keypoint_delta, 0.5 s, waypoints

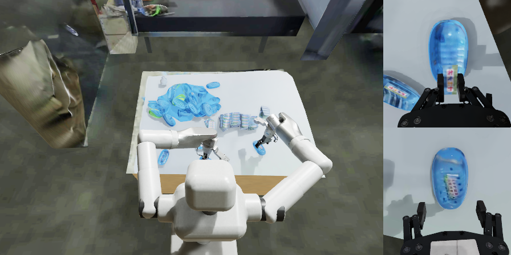R 427 1227 603, -1 100 0, 92 1 39, 69. L 65 1227 508, 0 100 0, -51 0 -86, 17. Camera 1298, -2 86 51, 100 2 0

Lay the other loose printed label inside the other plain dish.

R501520499496500500505500504 L505516498502499503498499495
